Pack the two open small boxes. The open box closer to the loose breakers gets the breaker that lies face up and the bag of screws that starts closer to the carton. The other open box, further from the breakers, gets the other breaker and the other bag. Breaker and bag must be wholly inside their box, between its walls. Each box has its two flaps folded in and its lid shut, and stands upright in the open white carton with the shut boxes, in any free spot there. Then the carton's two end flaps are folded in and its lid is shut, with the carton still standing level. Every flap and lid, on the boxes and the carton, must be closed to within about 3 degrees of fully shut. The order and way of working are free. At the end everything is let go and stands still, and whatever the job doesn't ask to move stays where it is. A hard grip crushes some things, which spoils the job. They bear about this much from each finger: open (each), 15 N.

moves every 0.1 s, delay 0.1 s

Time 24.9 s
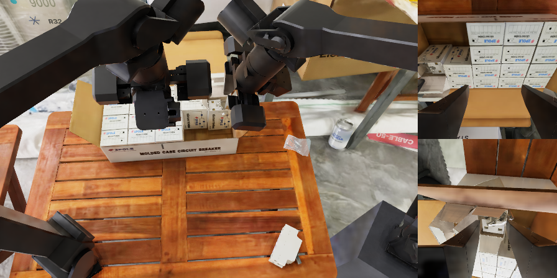C559 R513636352466593517506520402029 L480619343496594535400499493059

hold
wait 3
R509481493
R519460486
R535462473
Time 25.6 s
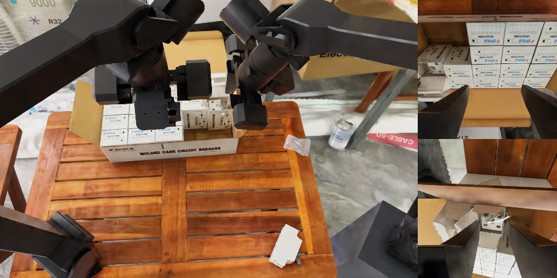C559 R515631350466593517507521402029 L480619343496594535400499493059

R548476463
R538493463504485494500
R523500468508470489500
R512506472510459486506
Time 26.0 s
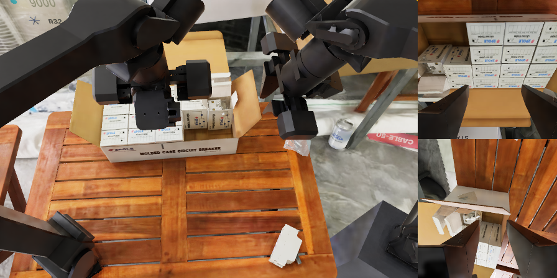C559 R530622337468593516520523405029 L480619343496594535400499493059

R509508475510457485506
R506510474510454485506
R505510473510453485500
R505510473509452486506
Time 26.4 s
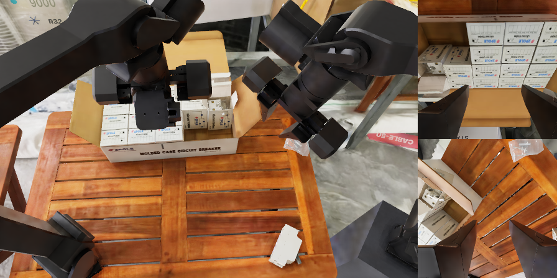C559 R533624327478597512575525439036 L480619343496594535400499493059

R505510473508450486505
R505511473507449486506
R505511472506448486500
R505511472505448486505
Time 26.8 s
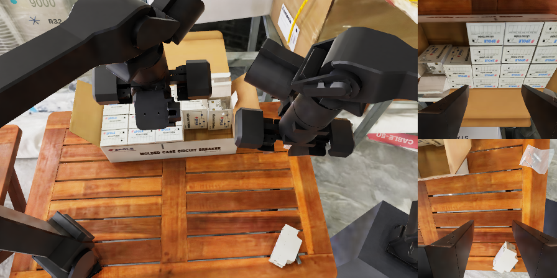C559 R535628317488599510599511505043 L480619343496594535400499493059

R504511472504447486500
R504511473504446486506
R505511473503445486500
R505510473503445486506 L529506507500500500514
